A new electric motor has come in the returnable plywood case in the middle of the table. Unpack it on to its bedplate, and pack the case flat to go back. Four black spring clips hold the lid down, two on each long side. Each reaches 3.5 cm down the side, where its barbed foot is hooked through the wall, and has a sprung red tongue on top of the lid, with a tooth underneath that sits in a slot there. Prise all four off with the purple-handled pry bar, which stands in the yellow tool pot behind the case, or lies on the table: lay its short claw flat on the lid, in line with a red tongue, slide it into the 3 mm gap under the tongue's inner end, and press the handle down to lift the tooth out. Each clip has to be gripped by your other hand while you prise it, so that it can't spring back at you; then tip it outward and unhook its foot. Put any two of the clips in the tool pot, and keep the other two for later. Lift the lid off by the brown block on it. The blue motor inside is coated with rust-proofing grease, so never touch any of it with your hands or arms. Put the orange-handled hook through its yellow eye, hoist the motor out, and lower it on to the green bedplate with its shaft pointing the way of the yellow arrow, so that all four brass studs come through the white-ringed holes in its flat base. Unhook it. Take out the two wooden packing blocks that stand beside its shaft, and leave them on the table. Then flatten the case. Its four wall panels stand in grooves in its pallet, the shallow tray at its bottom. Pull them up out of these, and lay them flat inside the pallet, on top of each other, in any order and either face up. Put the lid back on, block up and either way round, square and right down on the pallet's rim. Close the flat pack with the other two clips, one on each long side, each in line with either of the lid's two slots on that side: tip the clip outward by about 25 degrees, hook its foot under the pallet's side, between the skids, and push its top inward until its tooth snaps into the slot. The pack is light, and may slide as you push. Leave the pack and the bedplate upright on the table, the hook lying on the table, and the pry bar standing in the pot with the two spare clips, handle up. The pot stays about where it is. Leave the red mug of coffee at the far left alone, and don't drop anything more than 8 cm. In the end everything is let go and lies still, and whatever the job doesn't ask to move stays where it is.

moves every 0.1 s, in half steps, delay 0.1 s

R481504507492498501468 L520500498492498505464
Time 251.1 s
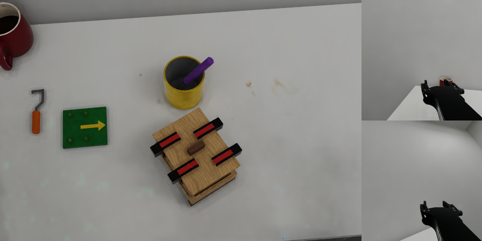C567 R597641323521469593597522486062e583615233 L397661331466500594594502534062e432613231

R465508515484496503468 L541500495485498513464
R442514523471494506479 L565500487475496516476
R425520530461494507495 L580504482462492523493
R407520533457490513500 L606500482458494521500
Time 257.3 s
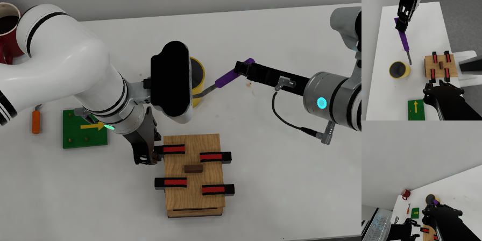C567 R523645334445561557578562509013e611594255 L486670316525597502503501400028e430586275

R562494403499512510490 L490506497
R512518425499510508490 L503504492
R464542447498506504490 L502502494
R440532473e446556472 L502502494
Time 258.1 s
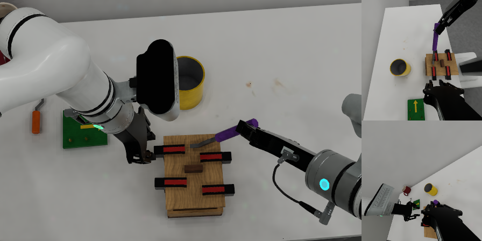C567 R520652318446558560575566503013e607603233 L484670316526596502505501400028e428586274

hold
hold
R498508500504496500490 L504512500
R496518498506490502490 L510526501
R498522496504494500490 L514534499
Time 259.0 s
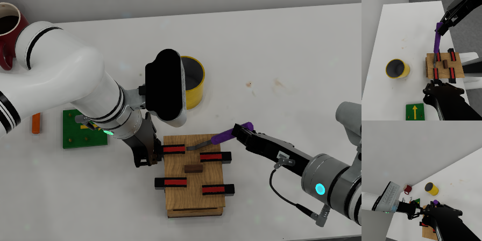C567 R519656318443556560574566508013e607603233 L487677316526597502505500400017e432588274

L502500498500500500491
L502500498500500500491
L500500498500500500491
hold
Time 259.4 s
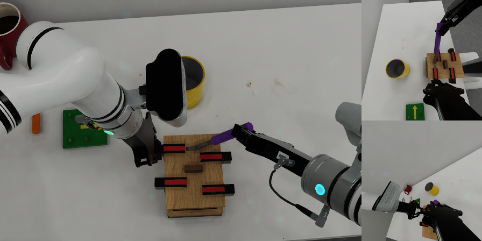C567 R519656317443556560574567508013e607603233 L487677316526597502505501400016e432588274

hold
R496502500
R492502499500500502490
R490502499
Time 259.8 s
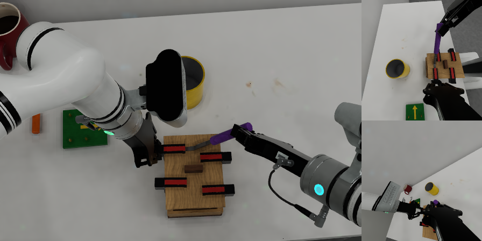C567 R518656317443556560574567508013e607603233 L487677316526597502506500400016e432588274

R490502499500500504490
R500508500499500512490
R508514499498500520490
R512518497496500526490
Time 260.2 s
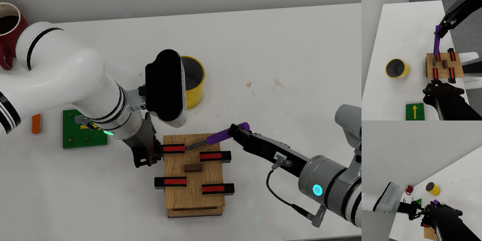C567 R519657318439551560569572509013e608602234 L487677316526597502506500400016e432588274

R512518497496500526490
R510518497498498526490
R510518497498498526490
R508518497498498524490
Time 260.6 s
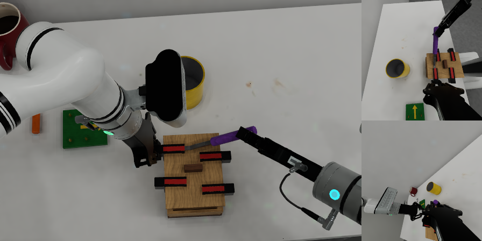C567 R522661318430539560553585506014e612599238 L487677316526597502506500400016e432588274

R506518496500498524490
R504520498500498524490
R502520498500498524490
R502518500500498524490
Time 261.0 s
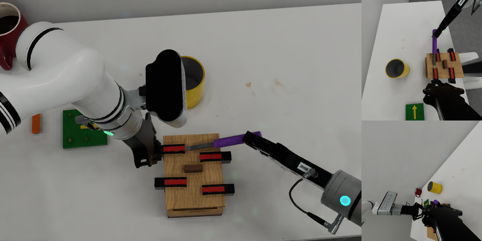C567 R524665318424526559537593506014e609601244 L487677316526597502506500400016e432588274

R500518500498498524490
R498512498499498514490e463526507
R498504498502500506490e478516498
hold
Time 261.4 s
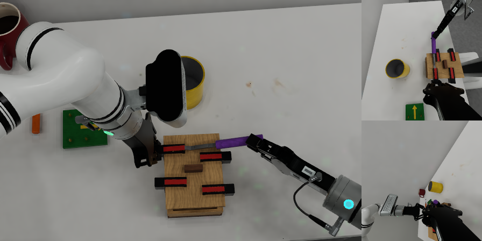C567 R525667318421518559526596506014e602606247 L487677316526597502506500400016e432588274

hold
hold
hold
L498504500501500488490
L496508502502500476490
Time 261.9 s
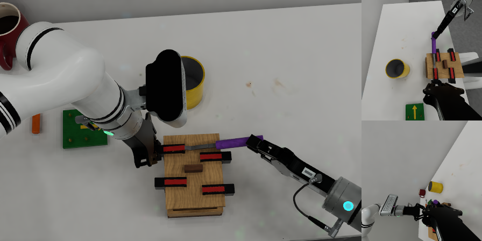C567 R525668318422518559526596505014e602606247 L486677316528596502504501400015e431589272

L494510500501496468490
L494508500501496468490
R500502500 L494510500498496470490
L494512498498496470490
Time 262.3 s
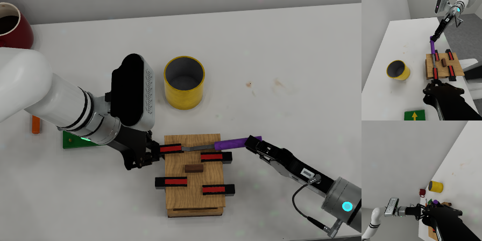C567 R524668317421518559526596506013e602606247 L486679316549587503503502400016e426593267

L494514498499494468490
L494514498499496468490
L494512496495496482490
L494508496494496498490
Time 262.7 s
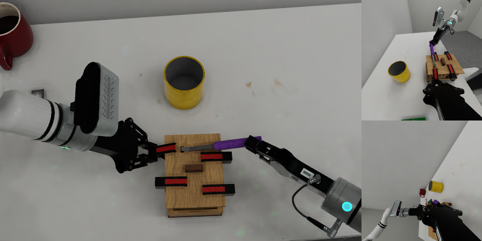C567 R524668317421518559526596506013e601606247 L485680316566575504506501400016e427596265

L488506497
L484506497
L478504496
L472504496
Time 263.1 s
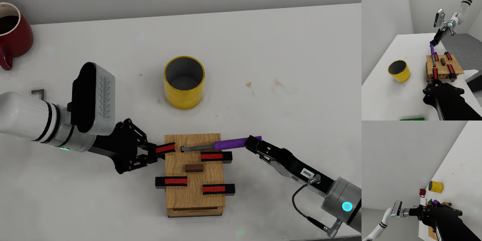C567 R524668317421518559526596506013e601606247 L485681316566575504506500400016e427596265

L466498495
L462494497
L474494498
L488496499
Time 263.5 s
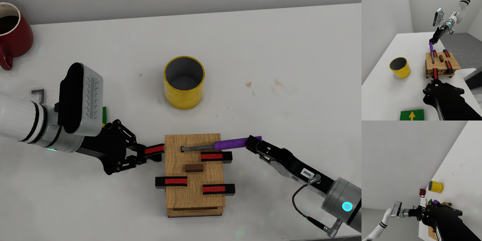C567 R524668317421518559526596506013e601606247 L480680316565576504506500400016e426595265

L494498498
L494498498
L494498498
L496500500
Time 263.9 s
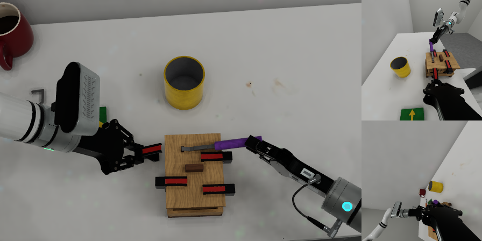C567 R524668317421518559526596506013e601606247 L480680316565576504506500400016e425595264

hold
hold
hold
hold
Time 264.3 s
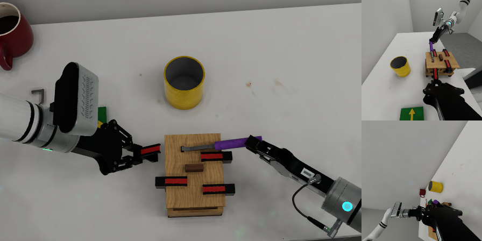C567 R524668317421518559526596506013e603605247 L479680316565576504506500400016e424595264

R500484502501500490490 L498480500
R502468502500500480490 L494460500
R508454499500500472490 L495436512500492502490
R508446499502500470490 L498422526498480506490
R503446490502500470490 L519446560497460512490
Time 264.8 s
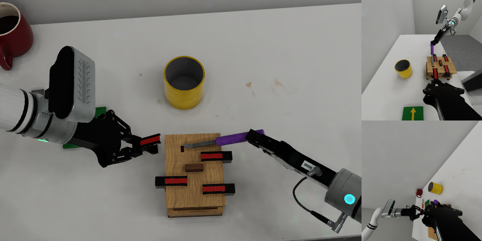C567 R524660318426532560544590506013e612598241 L480667318564577507514497401016e420593263

R501452482501500468490 L533478585494442520490
R493462461500500470490 L553488595497436518490
R488470447502498470490 L562488597501438514490e567506541
R483476440500500472490 L563492593501438512490e589508543
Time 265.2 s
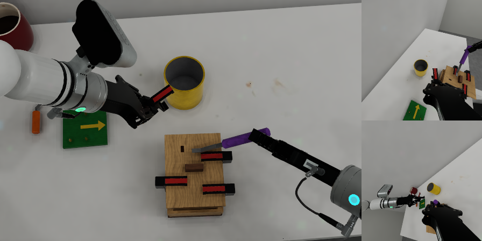C567 R524654311436549559564576507013e615595229 L486665337544585529561496421016e425591267

R480472444502500472490 L569494590501436508490
R483494467501500484490 L557514567504454506490
R485516487e481514486 L545532544504472506490
R492516497 L523550516500486502490
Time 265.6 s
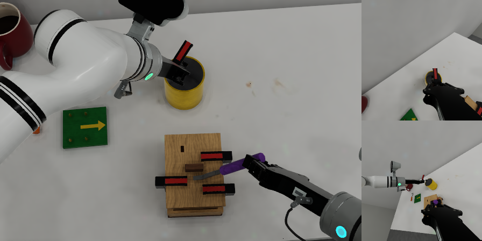C567 R522654304443557559574567507013e609598219 L495667352525587543586500450016e440592273

R492496501 L516552503
R494490504 L504554496
R494490504 L504548496
R494490502 L508526497500500500514e510496505
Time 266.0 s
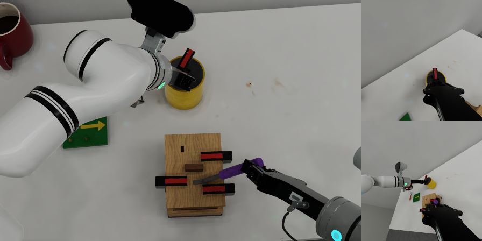C567 R522655303443557559574567507013e609599219 L496676353525587543587500450016e447593273

R494490502 L506508496500500500507e502492506
R496492502 L502496504
R498496500 L500498504
hold
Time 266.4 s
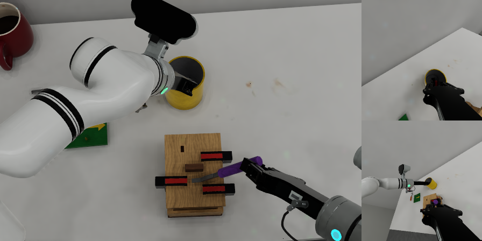C567 R522654304443556560574567508013e609599219 L497678352525587543587500450022e448592274

hold
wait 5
L500480500
L500460500
L493436489500508502505
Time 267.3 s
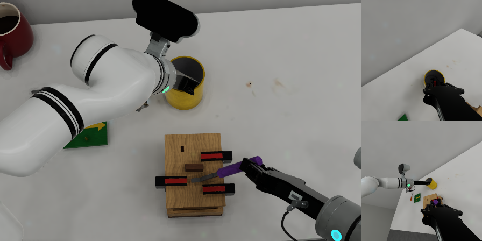C567 R521654304442556560574567508014e609599219 L499674352526586543586500450022e445591274

L484424475498516504505
L473454438495538510500
L464488405493556513500
L457508386491558513500
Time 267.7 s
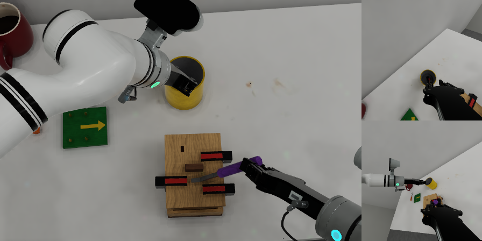C567 R521654304442556560574567508014e609599219 L497664342530588535573503431027e436589274

L460504392493558511500
L463506391493560507500
L463504391494560506500
L462508395492558503500
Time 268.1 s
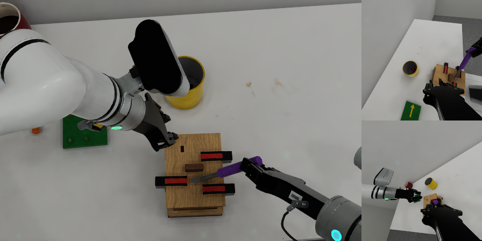C567 R521654304442556560574567508014e609599219 L490666316537592513528503404027e422588269

L466510399494556502500
L477526438496532502500
L486540473496510502500
L496526496
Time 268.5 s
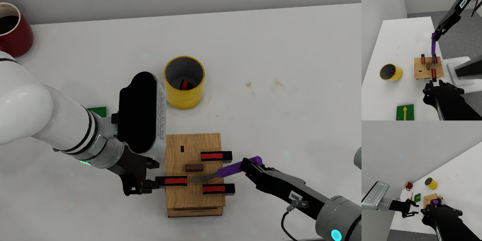C567 R521654304442556560574567508014e609599219 L486669303537593501501500400027e417587266

L500510496
hold
hold
hold
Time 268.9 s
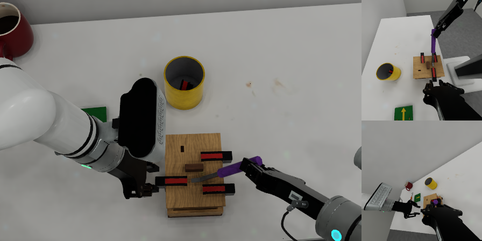C567 R521654304442556560574567508014e609599218 L486671302537593500501500400027e418589265

R496502500500502498490 L502512500
R494506498500504498490 L506522500
R492506495500506500490 L510526499
R494508496500506500490 L512526499
R496506498 L508516499500500498479
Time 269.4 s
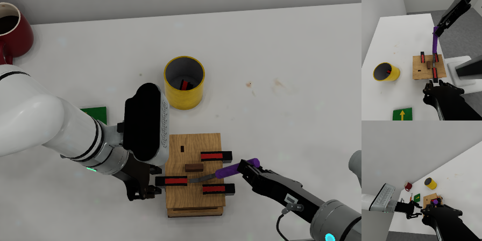C567 R520655303445556562574567506014e605600216 L488676303537593500501500400027e419590265

L502506500500500498479
L498500500500500500488
L498500500500498500491
L498500500500500500491
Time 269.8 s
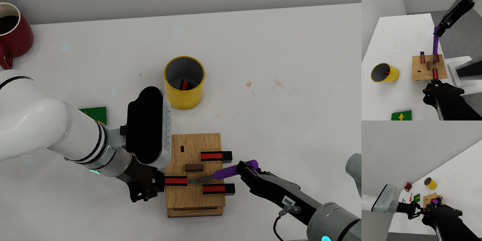C567 R520655303445556562574567505014e604601214 L488677302538592500501500400015e420591265

L498500500500500500491
hold
hold
R496502500
